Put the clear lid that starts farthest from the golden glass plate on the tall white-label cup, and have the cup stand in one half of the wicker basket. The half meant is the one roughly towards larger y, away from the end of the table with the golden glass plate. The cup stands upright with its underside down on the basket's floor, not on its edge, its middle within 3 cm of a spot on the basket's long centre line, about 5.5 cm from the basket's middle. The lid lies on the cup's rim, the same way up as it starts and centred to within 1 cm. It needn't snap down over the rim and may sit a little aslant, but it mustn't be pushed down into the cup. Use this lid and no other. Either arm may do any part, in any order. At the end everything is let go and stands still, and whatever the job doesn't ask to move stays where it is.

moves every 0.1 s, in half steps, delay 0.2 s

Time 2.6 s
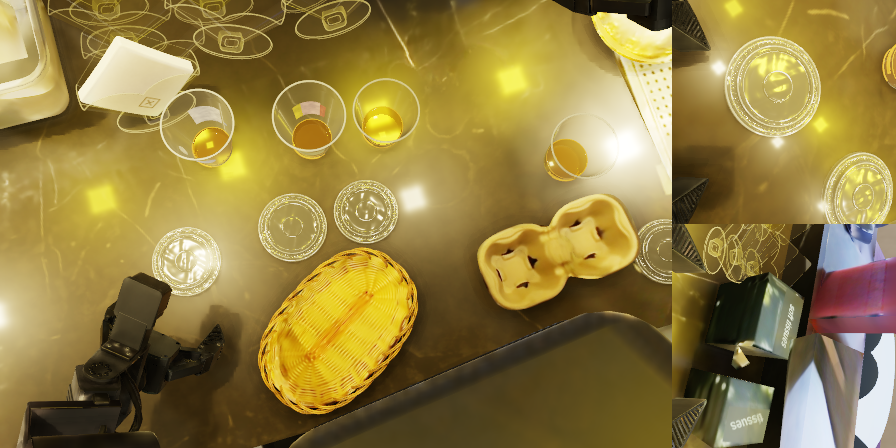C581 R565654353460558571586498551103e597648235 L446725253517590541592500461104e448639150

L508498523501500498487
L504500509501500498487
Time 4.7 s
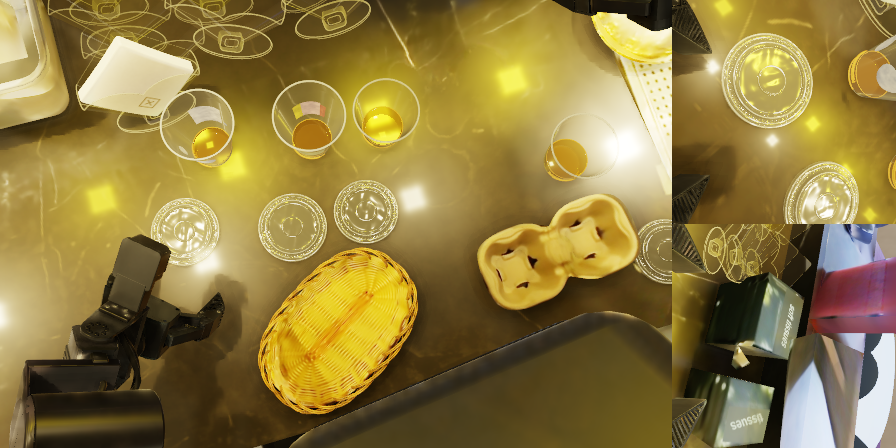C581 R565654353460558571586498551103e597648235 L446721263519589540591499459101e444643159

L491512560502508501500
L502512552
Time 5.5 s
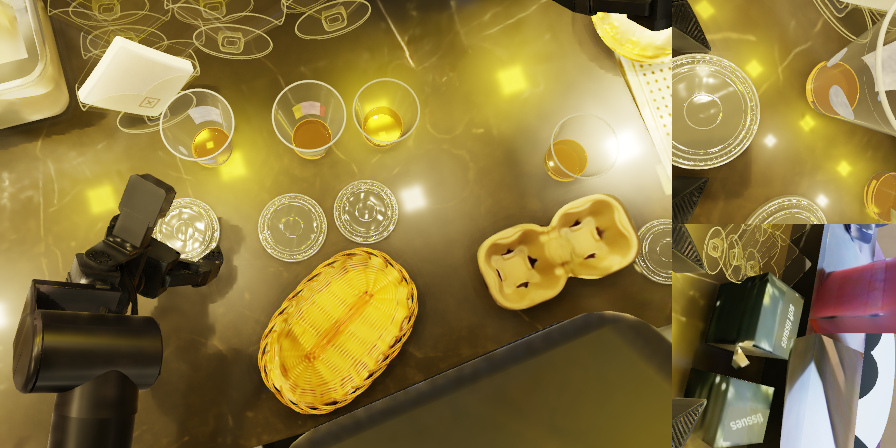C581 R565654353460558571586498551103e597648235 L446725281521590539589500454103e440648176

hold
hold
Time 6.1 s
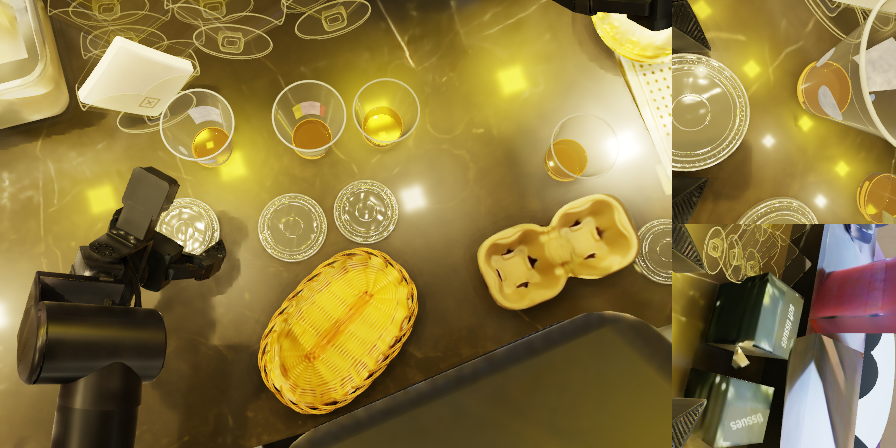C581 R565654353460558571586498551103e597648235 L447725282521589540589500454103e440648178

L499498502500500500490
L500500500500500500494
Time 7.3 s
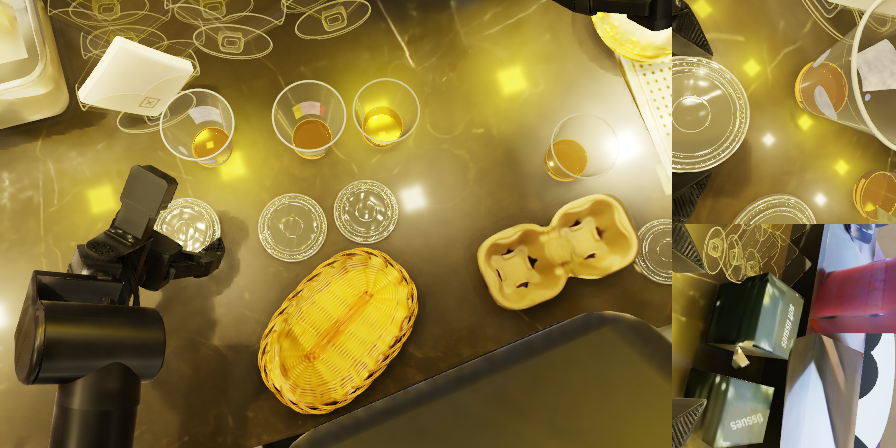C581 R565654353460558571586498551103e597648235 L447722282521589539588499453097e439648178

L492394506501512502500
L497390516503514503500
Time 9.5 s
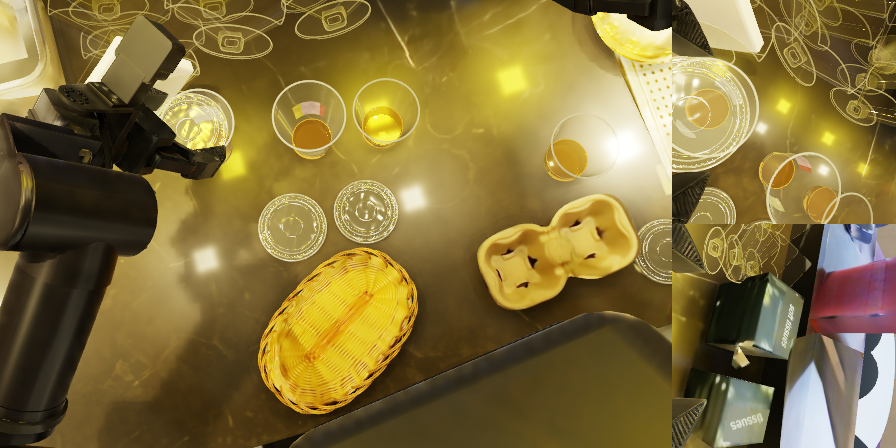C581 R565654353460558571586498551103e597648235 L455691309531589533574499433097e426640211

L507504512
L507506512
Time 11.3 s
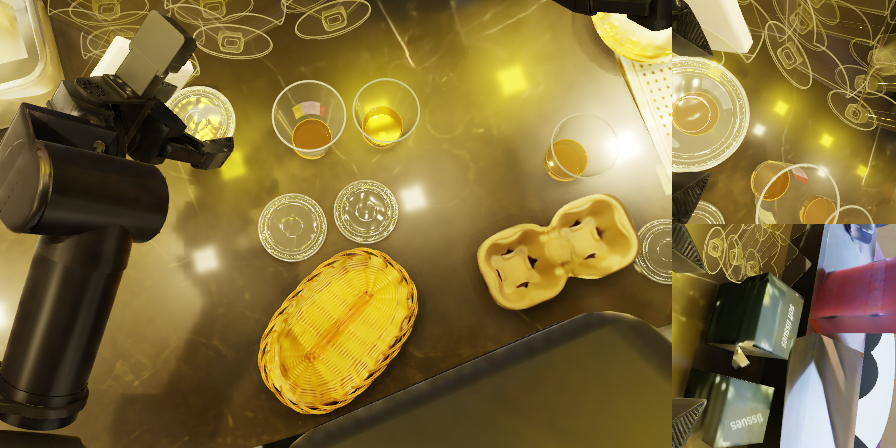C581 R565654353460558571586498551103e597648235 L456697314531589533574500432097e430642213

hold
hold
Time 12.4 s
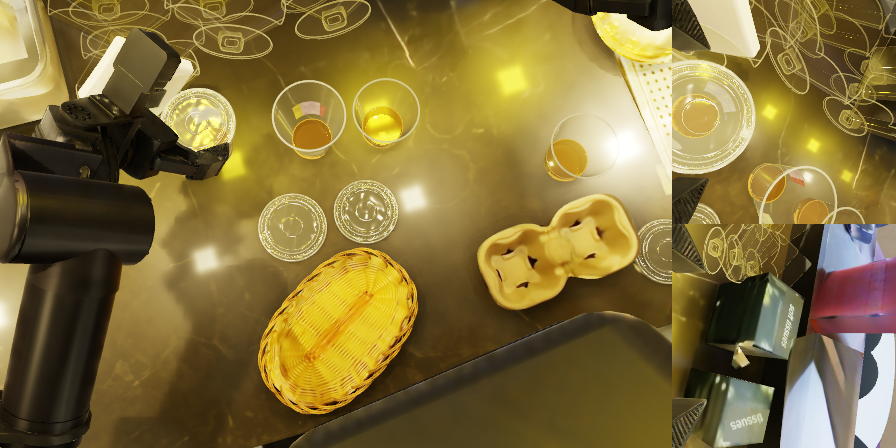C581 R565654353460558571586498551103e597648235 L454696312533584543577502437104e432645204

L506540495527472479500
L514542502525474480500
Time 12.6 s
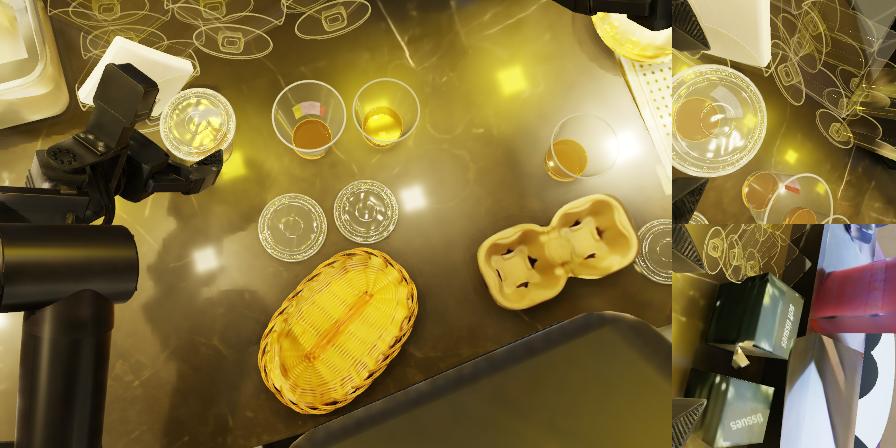C581 R565654353460558571586498551103e597648235 L452698311535577554583503444104e438649194

L515540504520478481500
L511530505514484487500e522502475
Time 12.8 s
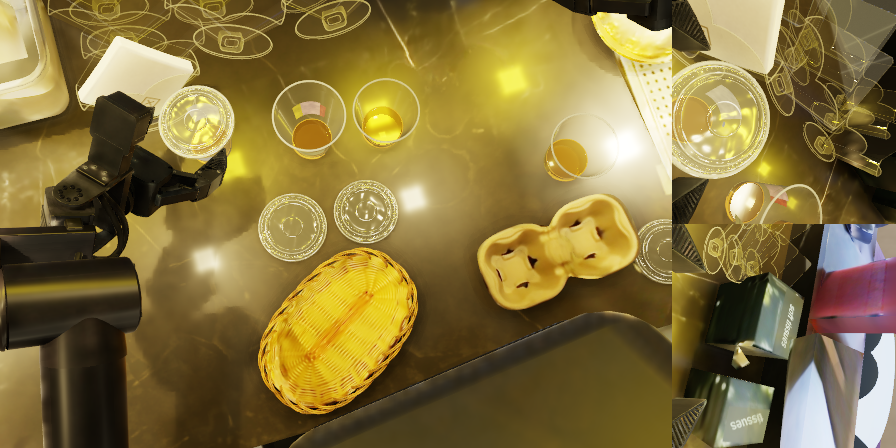C581 R565654353460558571586498551103e597648235 L452700311534570563586503450104e443651188

L507520504510488493500e499498483
L502510501505496497468
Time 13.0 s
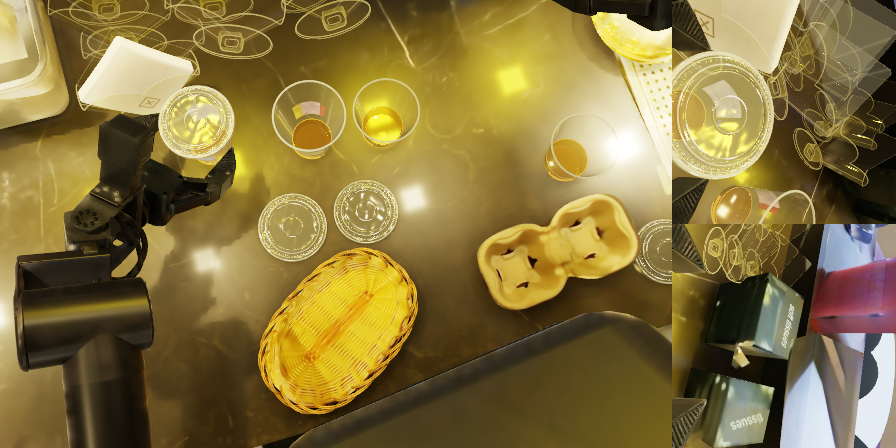C581 R565654353460558571586498551103e597648235 L454704312533561572591500458104e450652184

L501508496501500498468
L499500498500500500473
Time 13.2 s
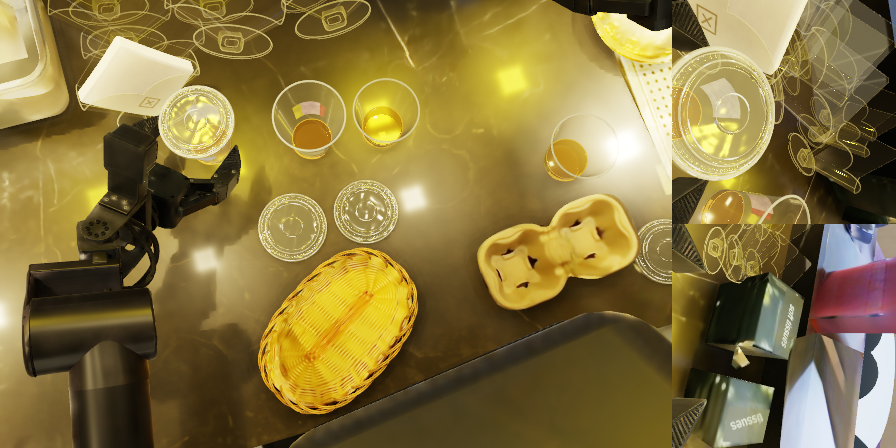C581 R565654353460558571586498551103e597648235 L455706313532558575592500462102e450652183

L498500499500500500488
L498500499500500500490
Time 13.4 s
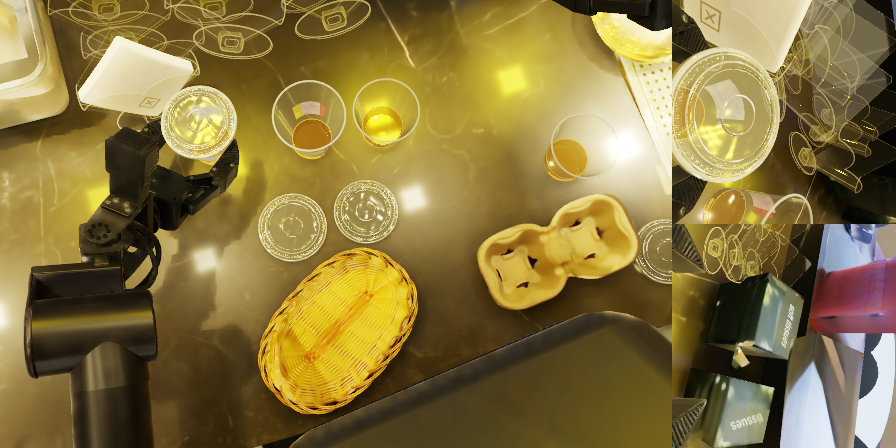C581 R565654353460558571586498551103e597648235 L455706313532557575592499461083e450652182

L496500499500500500490
L498500499500500500490
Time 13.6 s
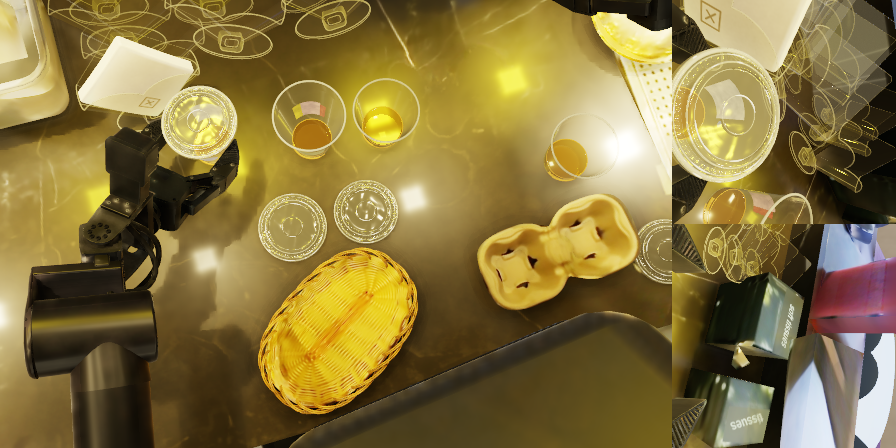C581 R565654353460558571586498551103e597648235 L455706313532557575592499461082e450652182

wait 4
L506484485
L513470470
L527456443
L535454421e495478415
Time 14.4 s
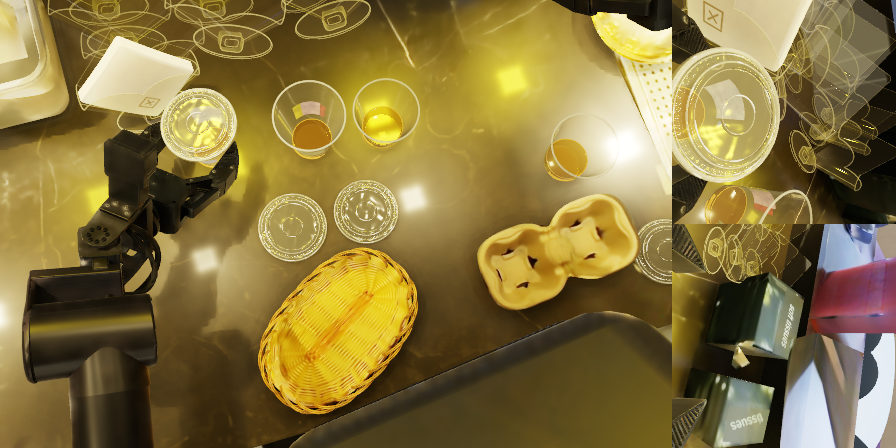C581 R565654353460558571586498551103e597648235 L456704311532558575592499462082e451652180

L545462403e496468399
L553470390
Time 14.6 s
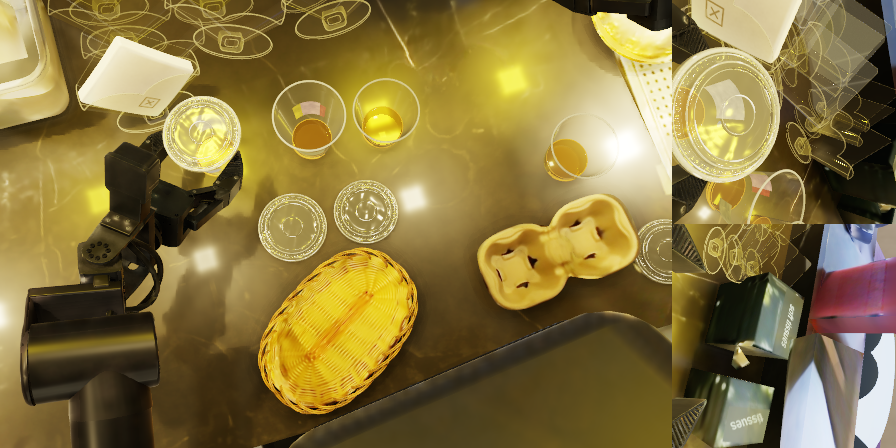C581 R565654353460558571586498551103e597648235 L458699305532557576592499462082e451650173

L559480384
L557486383
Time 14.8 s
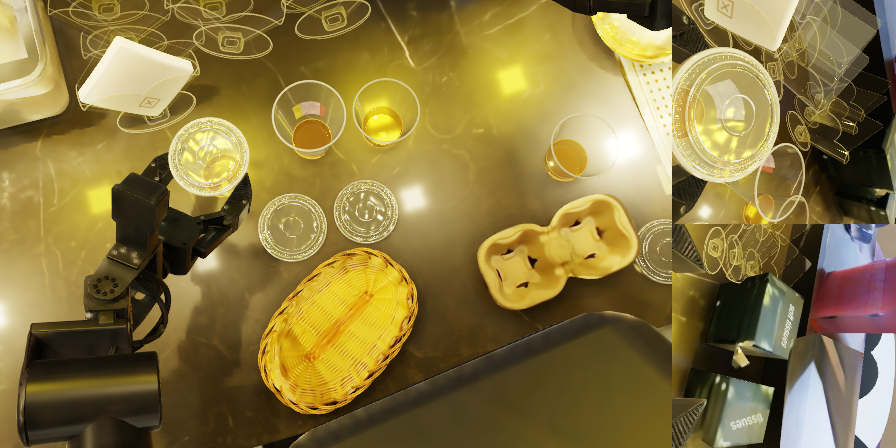C581 R565654353460558571586498551103e597648235 L463695296531557576592500462082e451647163

L557492383
L557496381
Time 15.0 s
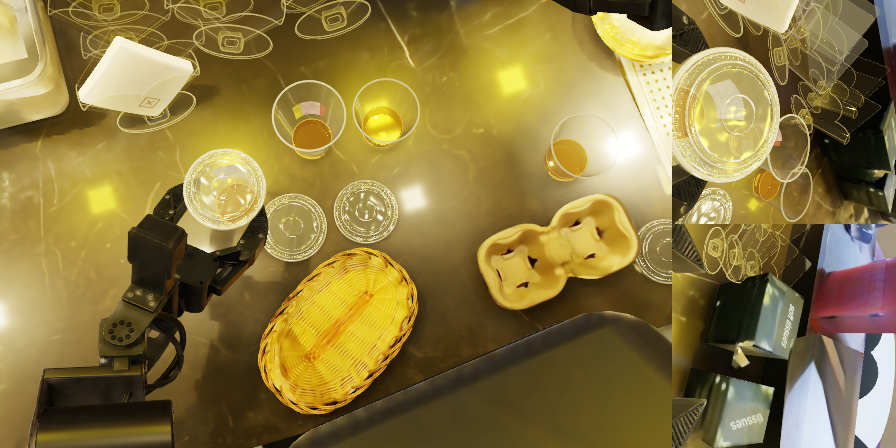C581 R565654353460558571586498551103e597648235 L468692285532557576592500462083e454642153

L558502379e508408407
L560504378e504400416
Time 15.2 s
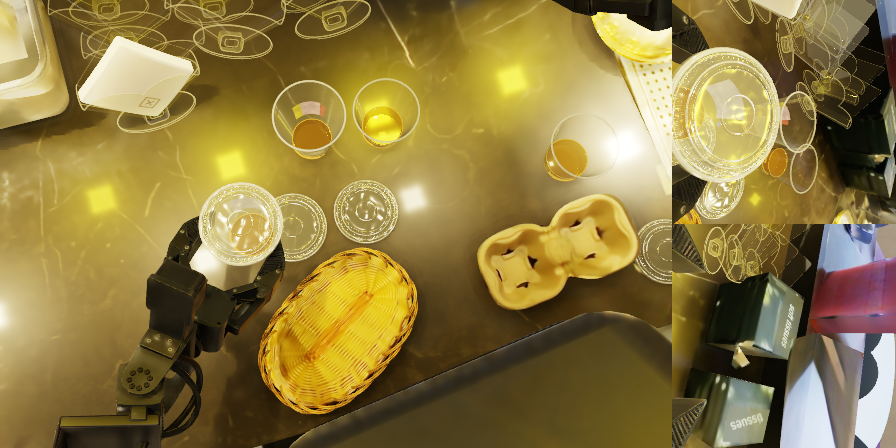C581 R565654353460558571586498551103e597648235 L472691277532556576592500462083e456637145

L562504380
L559506384
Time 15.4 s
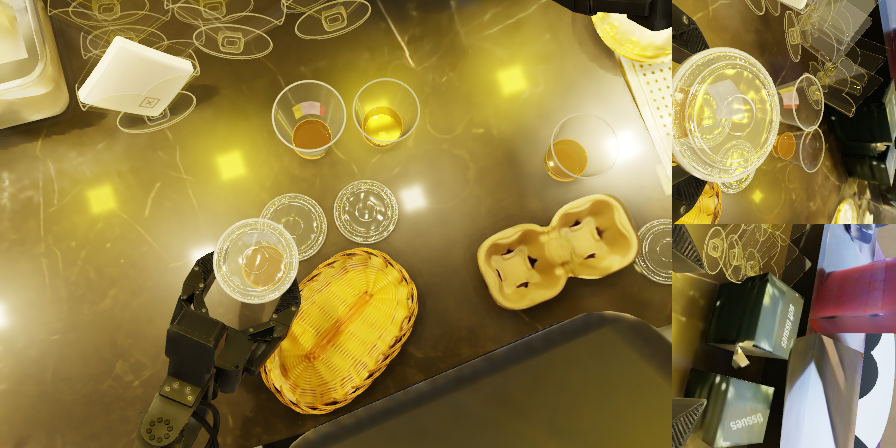C581 R565654353460558571586498551103e597648235 L478691263531556577593501462083e457626134

L550512398
L544520411
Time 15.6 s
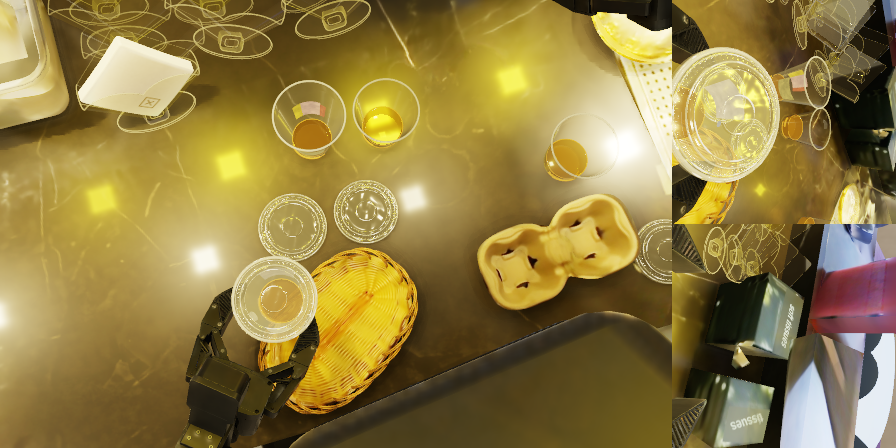C581 R565654353460558571586498551103e597648235 L484690253531556577592501462083e458617127

L533516437
L524514453
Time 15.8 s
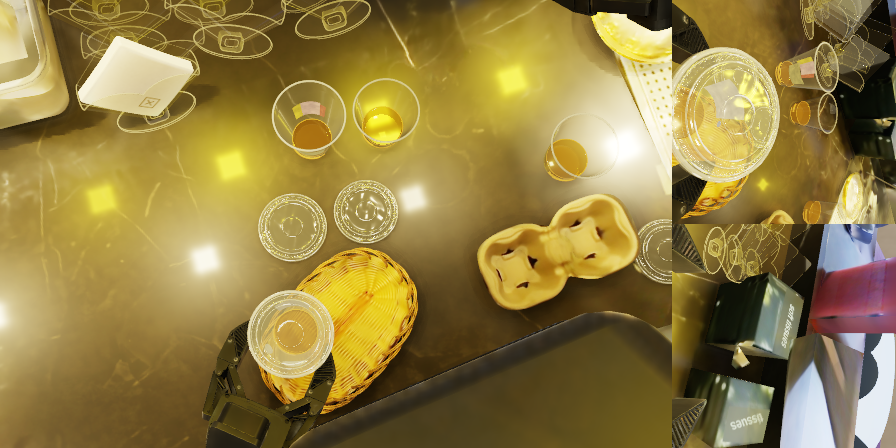C581 R565654353460558571586498551103e597648235 L488691243531557576592500462083e459609123

L513506477
L507502490
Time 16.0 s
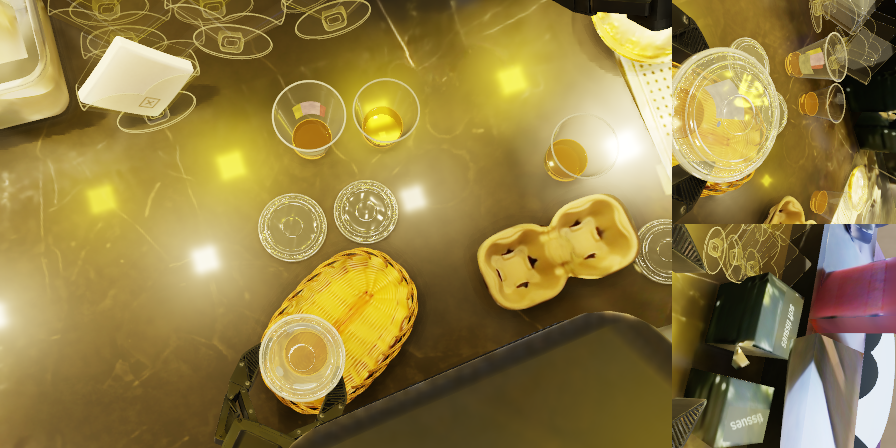C581 R565654353460558571586498551103e597648235 L491693238532557576592500462083e459606121

hold
hold
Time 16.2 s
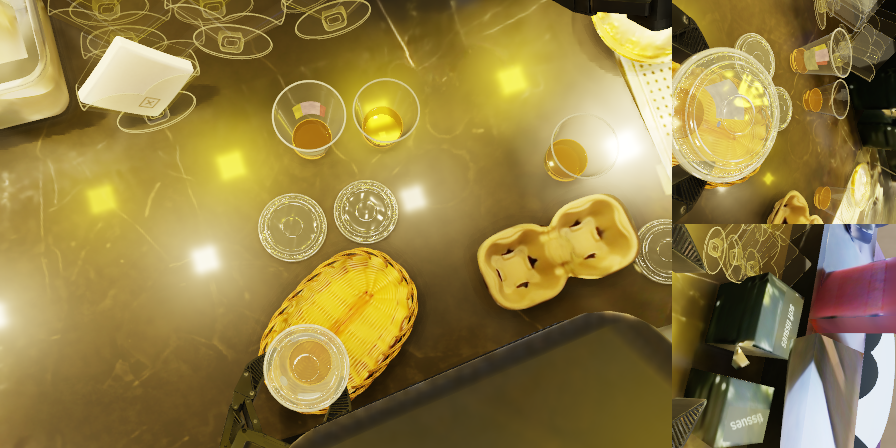C581 R565654353460558571586498551103e597648235 L492694235532558575592499462083e459604121

hold
hold
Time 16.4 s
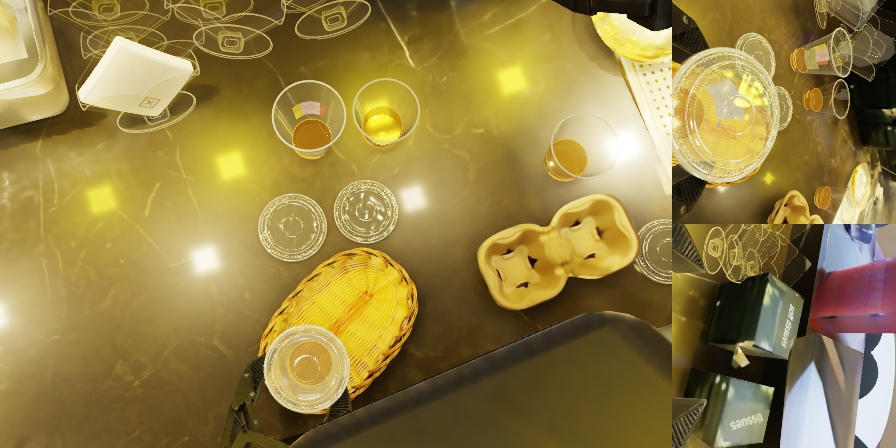C581 R565654353460558571586498551103e597648235 L492694235532558575592499462083e459604121

L499516504
L496532505
L494544505
L498542506
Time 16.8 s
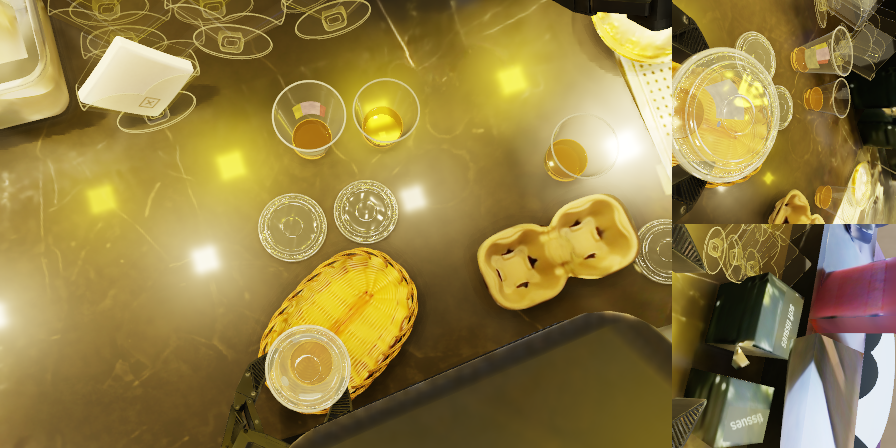C581 R565654353460558571586498551103e597648235 L492696235532558575592499461083e459606121

L498532506
L498520506
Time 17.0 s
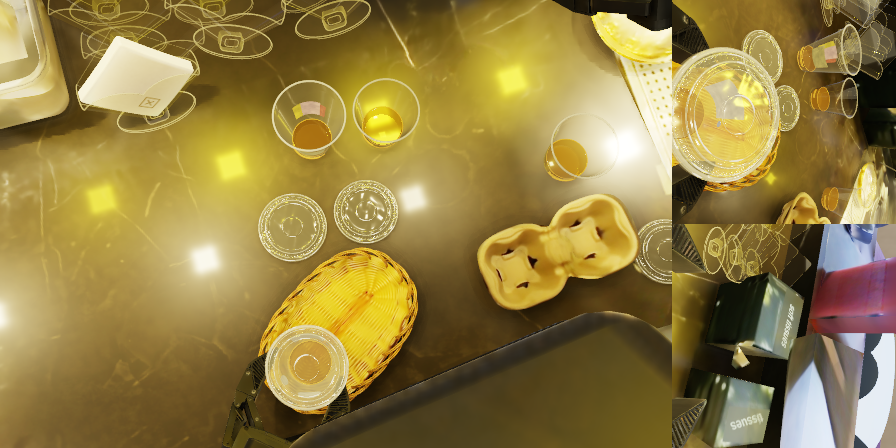C581 R565654353460558571586498551103e597648235 L491699235532558575592499461083e459608122

L498514506
L499514504
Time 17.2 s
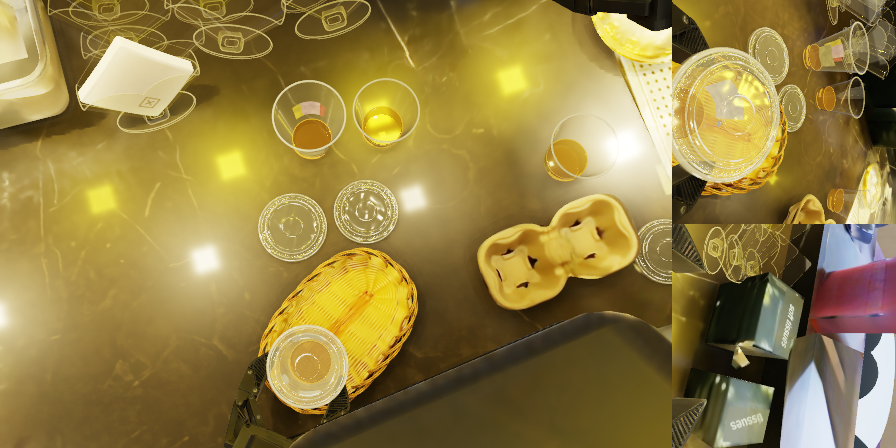C581 R565654353460558571586498551103e597648235 L491703235532558575592500461083e459611124

L499508504
L499504502
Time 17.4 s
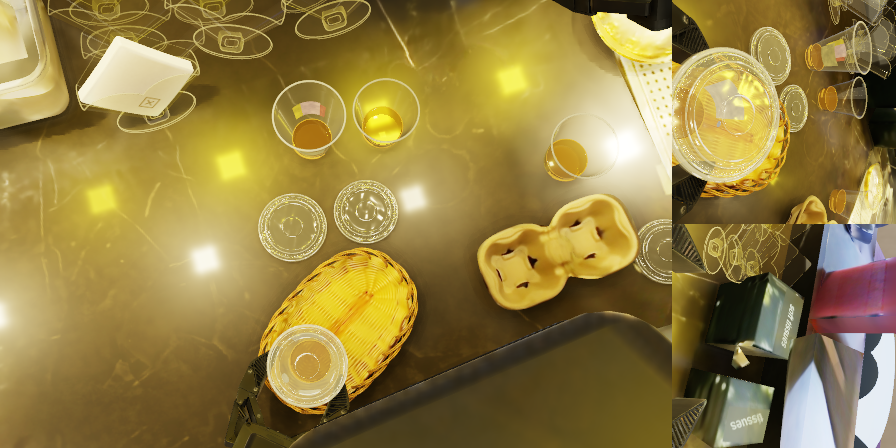C581 R565654353460558571586498551103e597648235 L491705235532558575592500461083e459612124

hold
hold
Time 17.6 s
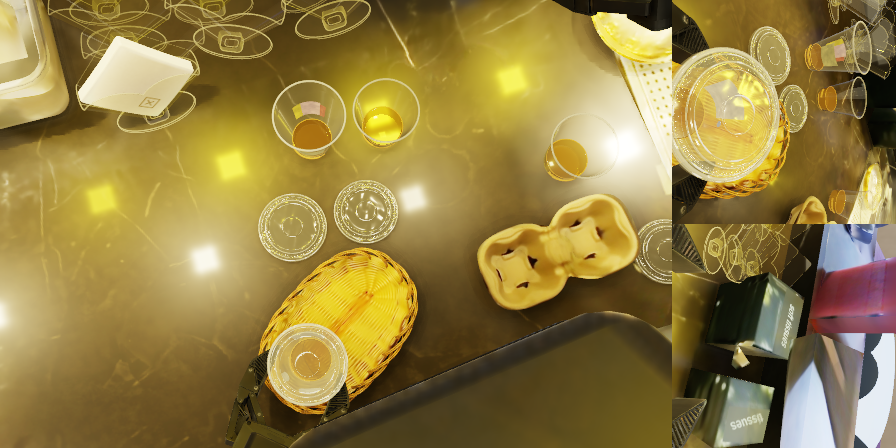C581 R565654353460558571586498551103e597648235 L491705236532557575592500461083e459612124

L499502502498498499522
L499502502498498499522
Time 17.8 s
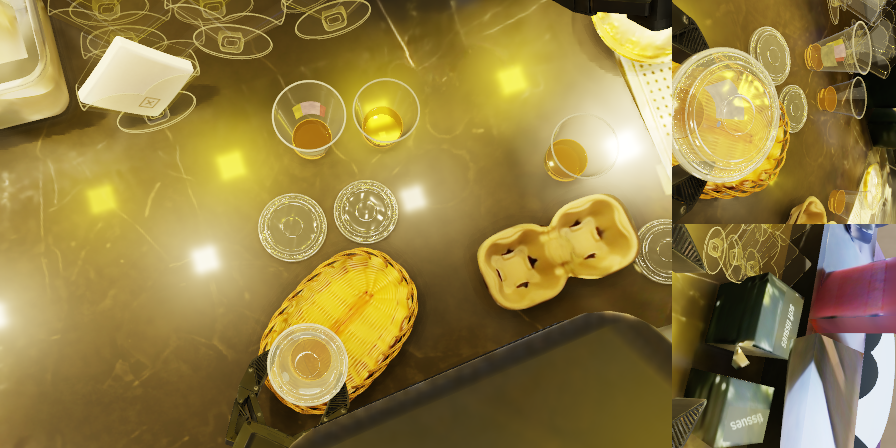C581 R565654353460558571586498551103e597648235 L491705236532557575592500461083e459612124

L499500502500500500518
L499498502500500500508
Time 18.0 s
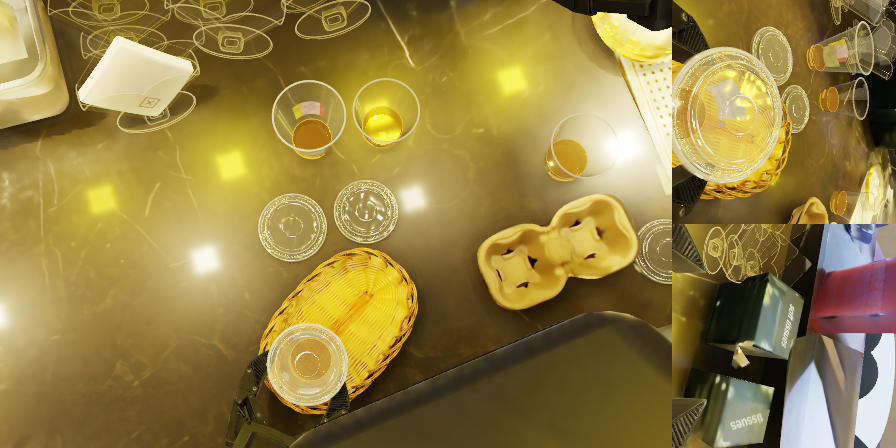C581 R565654353460558571586498551103e597648235 L491705236532558575592499461085e459613124

L495488488
L489478472
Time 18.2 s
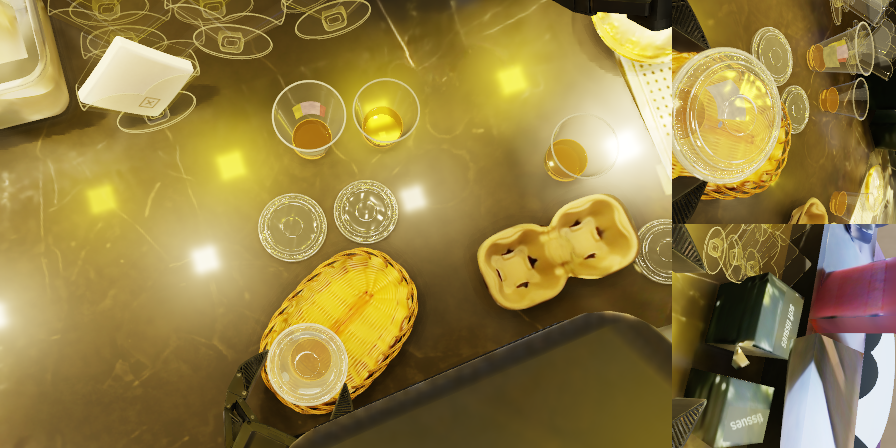C581 R565654353460558571586498551103e597648235 L491705236532558575592499461102e459613124

L481468451
L475462436
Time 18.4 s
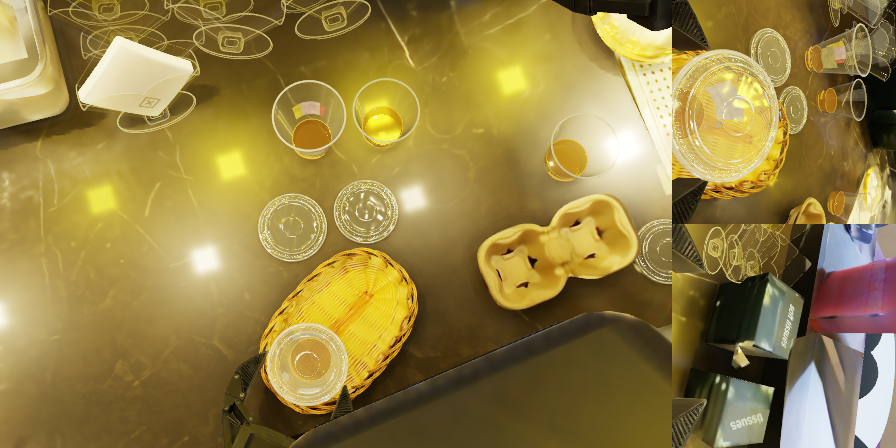C581 R565654353460558571586498551103e597648235 L491704235532557576592499462104e459611124

L477462435
L480466438
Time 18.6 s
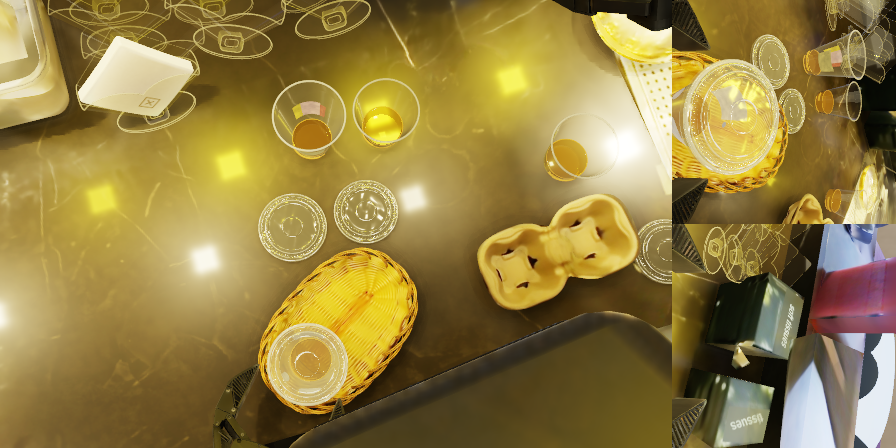C581 R565654353460558571586498551103e597648235 L489700230532557576592499462104e457605121

L484474454
L488484463
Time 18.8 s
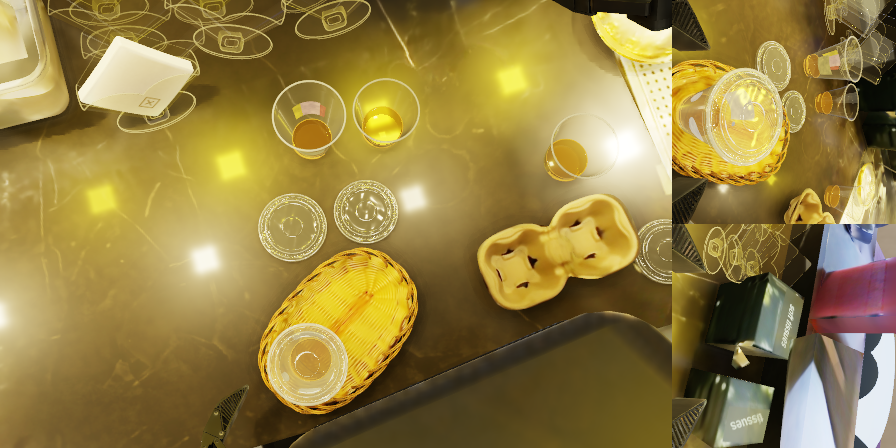C581 R565654353460558571586498551103e597648235 L486696225532557576592499462104e455598119

L493492481
L498498491
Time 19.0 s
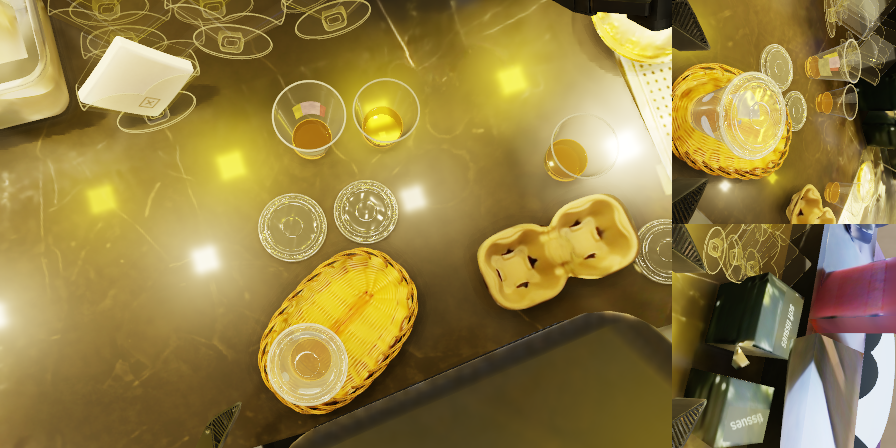C581 R565654353460558571586498551103e597648235 L485693221532557576592499462104e454593118

hold
hold
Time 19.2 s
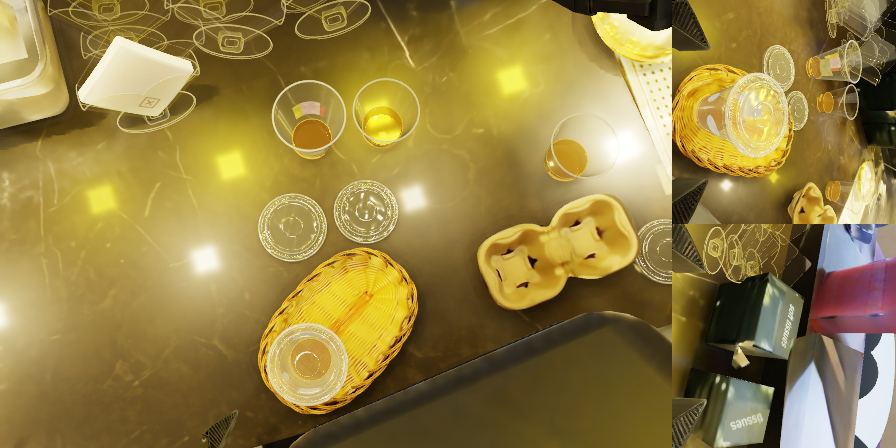C581 R565654353460558571586498551103e597648235 L484693219532558575592499462104e453592118

hold
hold
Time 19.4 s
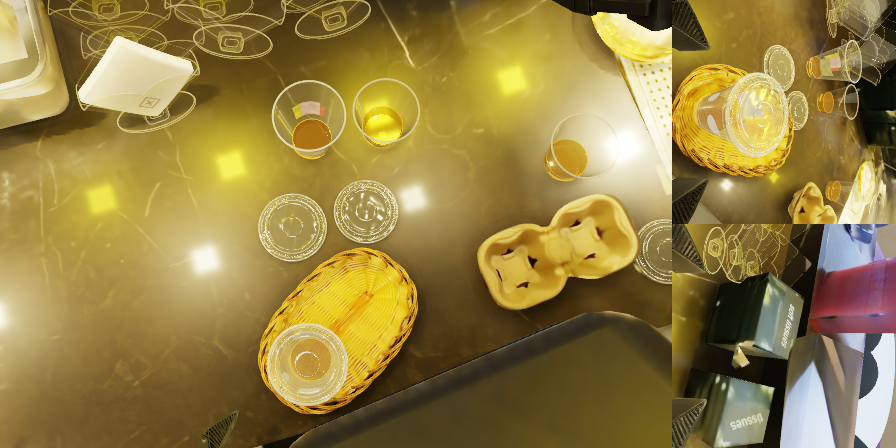C581 R565654353460558571586498551103e597648235 L484693219532558575592499462104e453591118

hold
hold
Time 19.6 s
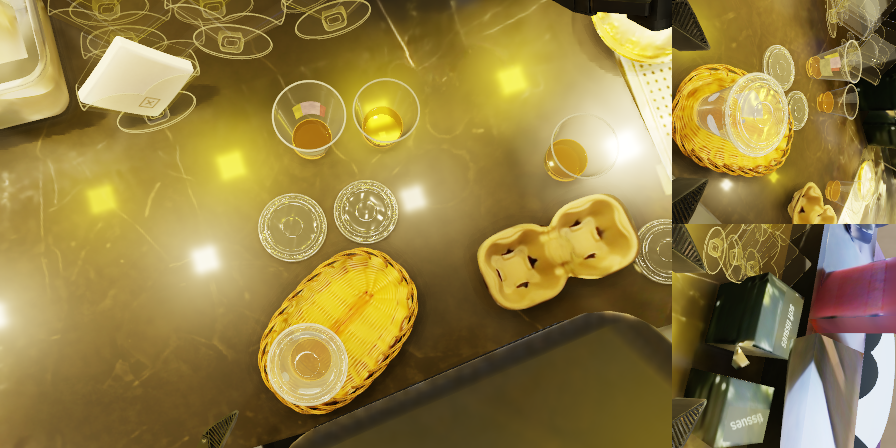C581 R565654353460558571586498551103e597648235 L484692219532558575592499462104e453591118

hold
hold
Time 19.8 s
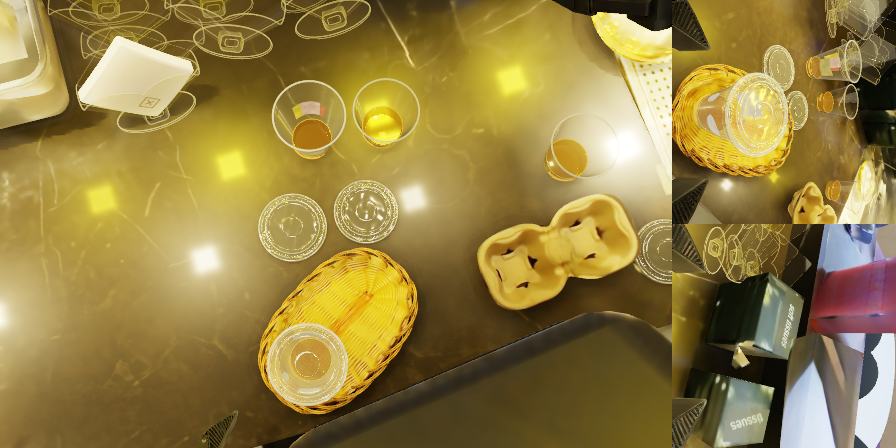C581 R565654353460558571586498551103e597648235 L484692219532558575592499462104e453591118

hold
hold
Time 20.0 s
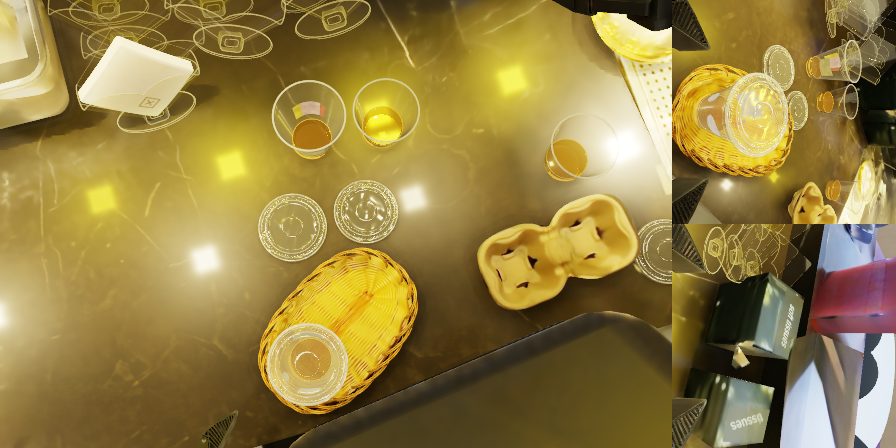C581 R565654353460558571586498551103e597648235 L484692219532558575592499462104e453591118

hold
hold
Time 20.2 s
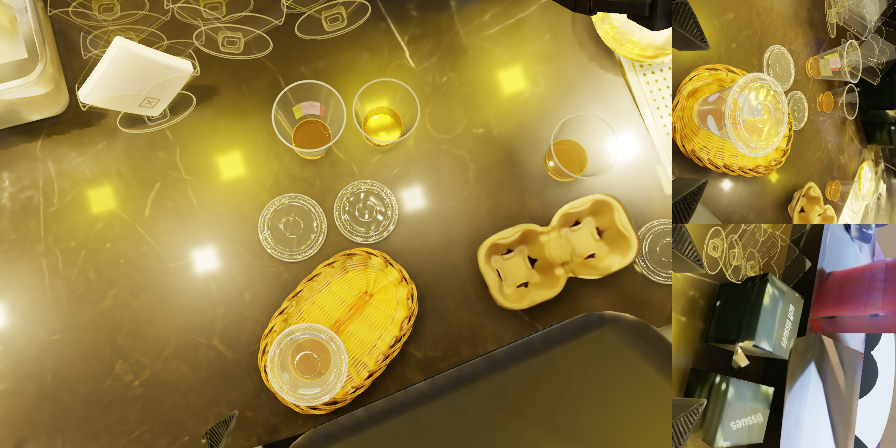C581 R565654353460558571586498551103e597648235 L484692219532558575592499462104e453591118

hold
hold
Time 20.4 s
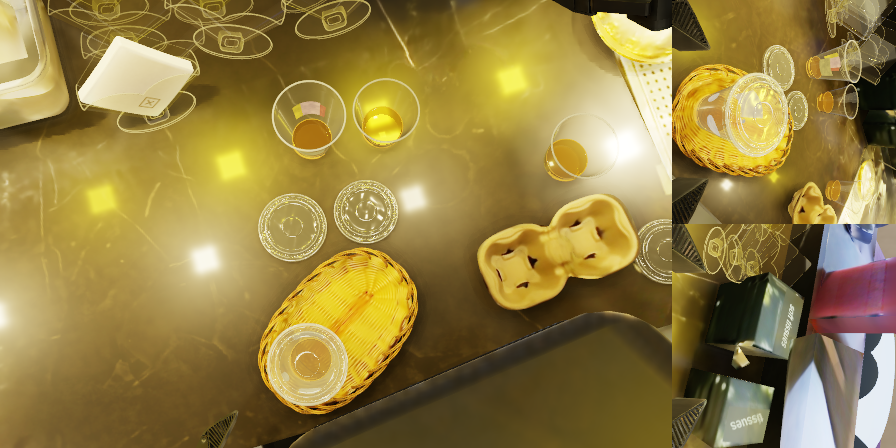C581 R565654353460558571586498551103e597648235 L484692219532558575592499462104e453591118

done
